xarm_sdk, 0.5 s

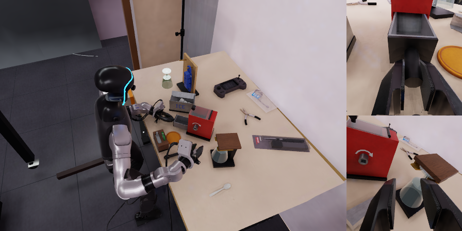R 296 -236 191, 83 53 -19, 56 -76 34, 30. L 284 62 32, 72 -67 -19, -68 -74 3, 17. Camera 29 -636 965, 23 60 -77, 93 -36 0
right.set_servo_cartesian([295.8, -235.6, 190.6, 119.3, -66.9, 95.1])
right.set_gripper_position(316)
left.set_servo_cartesian([283.9, 62.2, 32.4, 169.9, -79.0, -32.6])
left.set_gripper_position(177)

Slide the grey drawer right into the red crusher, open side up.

right.set_servo_cartesian([295.8, -235.6, 190.5, 119.3, -67.0, 95.1])
right.set_gripper_position(317)
left.set_servo_cartesian([294.6, 51.0, 30.7, 171.5, -78.4, -33.8])
left.set_gripper_position(0)
